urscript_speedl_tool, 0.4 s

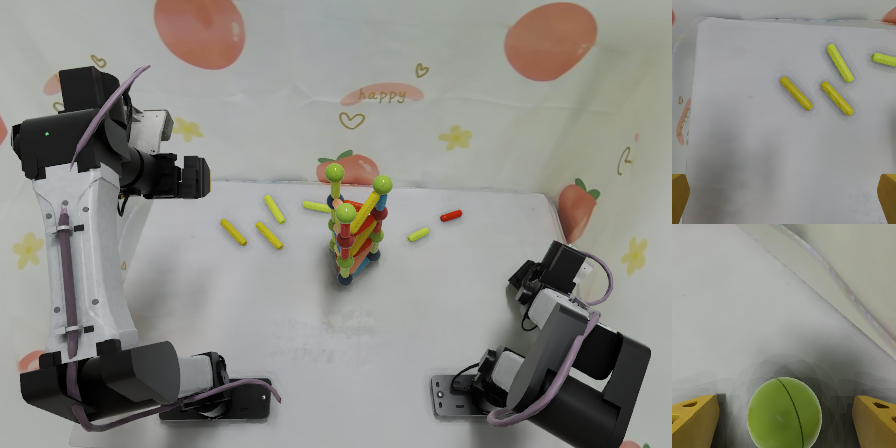R 428 813 333, 46 79 41, 65 1 -76, 69. L -277 521 398, 1 89 46, 100 -2 1, 94. Camera 829, -1 85 52, 100 1 0

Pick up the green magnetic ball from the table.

speedl(in_tool([0.001, 0.000, -0.001, 0.01, 0.01, 0.01]), a=5) # right
rq_move(107) # right
speedl(in_tool([0.000, 0.000, 0.000, 0.00, 0.00, 0.00]), a=5) # left
rq_move(0) # left
